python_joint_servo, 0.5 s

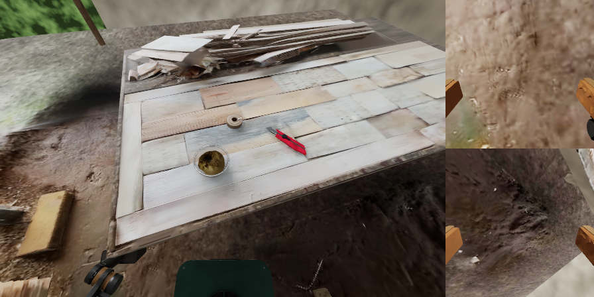R joints 88 33 84 91 -91 41 -34, 489 -748 84, 18 -40 -90, 80 -47 37, 72. L joints -84 -89 105 -102 20 46 -22, 322 435 -404, 31 4 -95, 0 -100 -4, 72. Base. Camera 307 0 496, 55 0 -84, 0 -100 -1
right.servo_j([1.544, 0.583, 1.464, 1.593, -1.587, 0.721, -0.592])
right.gripper.move(0.072)
left.servo_j([-1.460, -1.552, 1.827, -1.779, 0.344, 0.808, -0.383])
left.gripper.move(0.072)
base.move(0.000, 0.000, 0.000)

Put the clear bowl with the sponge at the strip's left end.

base.move(0.008, 0.000, 0.017)
